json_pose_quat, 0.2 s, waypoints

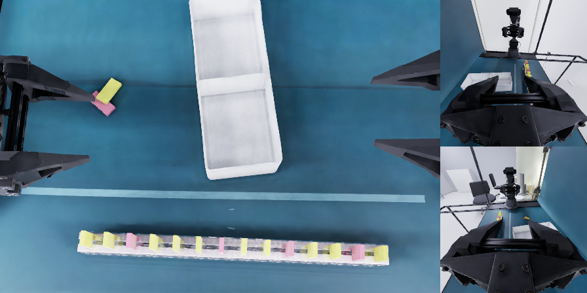R 15 -163 298, 5 99 -11, 100 -6 -5, 66. L 6 170 263, 1 -98 -18, -100 -2 5, 67. Camera -167 6 798, 27 1 -96, 1 -100 -1
{"right": {"position": [0.015, -0.163, 0.298], "rotation": [0.471, -0.551, -0.499, -0.475], "gripper": 0.066}, "left": {"position": [0.006, 0.170, 0.263], "rotation": [0.463, 0.559, -0.525, 0.445], "gripper": 0.067}}

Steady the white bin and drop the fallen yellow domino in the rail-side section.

{"right": {"position": [0.048, -0.118, 0.292], "rotation": [0.418, -0.662, -0.475, -0.401], "gripper": 0.059}, "left": {"position": [0.032, 0.153, 0.233], "rotation": [0.401, 0.651, -0.517, 0.385], "gripper": 0.061}}
